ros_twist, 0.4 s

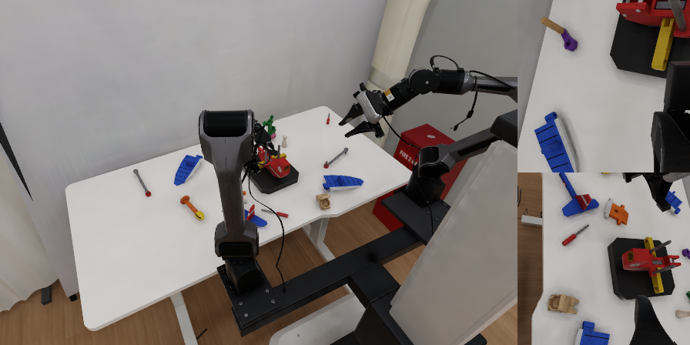R 164 -112 319, 38 59 -71, 90 -6 43, 32. L 341 133 169, 59 -30 -75, -81 -28 -52, 10. Camera -392 449 840, 66 -33 -68, -45 -89 0

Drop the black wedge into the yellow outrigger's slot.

right_twist: {linear: {x: 0.010, y: 0.018, z: 0.027}, angular: {x: 0.00, y: -0.23, z: 0.20}}
right_gripper: {position: 0.033}
left_twist: {linear: {x: -0.029, y: -0.170, z: 0.088}, angular: {x: -0.39, y: -0.39, z: -0.48}}
left_gripper: {position: 0.000}
